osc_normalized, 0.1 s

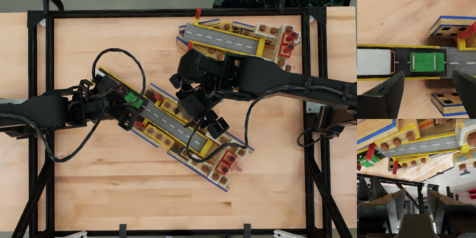R 13 -13 196, -46 54 -70, -80 -59 8, 35. L 66 164 125, 23 -35 -91, -54 -82 18, 50. Camera -3 -2 851, 2 0 -100, -1 -100 0

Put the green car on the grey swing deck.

[0.126, 0.069, -0.055, 0.036, 0.050, -0.066, 0.14, 0.000, 0.002, -0.002, 0.000, 0.000, 0.000, -0.24]
